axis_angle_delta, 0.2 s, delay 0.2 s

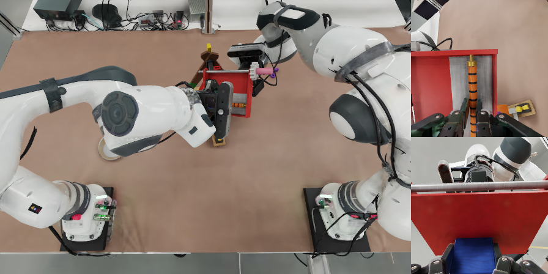R 270 -57 391, -87 45 21, 34 85 -41, 51. L 247 -26 409, 47 -52 -72, -82 5 -57, 10. Camera -53 19 934, 35 1 -94, 0 -100 -1

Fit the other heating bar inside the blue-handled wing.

right position: 0.2 0.1 -0.1; rotation: -0.78 0.33 -0.53 0.3; gripper: 1.1
left position: -0.1 0.0 0.0; rotation: -0.60 -0.78 0.17 0.5; gripper: 3.3
